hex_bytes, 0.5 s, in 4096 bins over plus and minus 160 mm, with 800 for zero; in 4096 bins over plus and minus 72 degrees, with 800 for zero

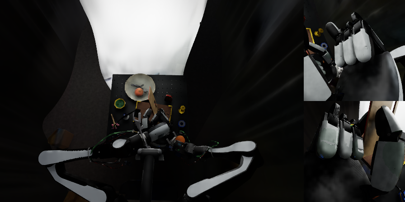R 29 972 291, -13 -8 99, 95 -29 10, 3, tips 41 85 65, 43 60 72, 23 76 1, 39 72 -12, 53 71 -25. L 23 859 286, 0 68 73, 100 -4 3, 35, tips 33 -103 76, 36 -45 84, 15 -76 10, 30 -76 -4, 44 -76 -15. Camera 1184, 1 93 37, 100 -1 0

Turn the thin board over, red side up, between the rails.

88688385C7877E28D8FFF8008008008008008008008008008008008008008008007EC7EF81280C7FD807AAA800800800800800800800800800800800800800800800
